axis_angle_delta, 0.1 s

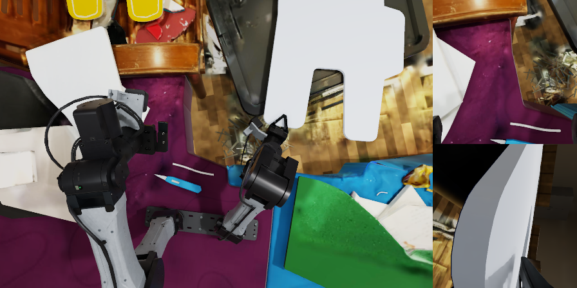R 385 -241 3, 89 -33 -32, 30 -11 95, 27. L 283 138 317, 48 1 -88, 1 -100 -1, 98. Camera 215 -71 916, 7 5 -100, 11 -99 -5

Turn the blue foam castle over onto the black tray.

right position: -0.7 0.2 -3.3; rotation: 0.37 0.93 -0.01 8.7; gripper: 3.2
left position: 0.0 0.0 0.0
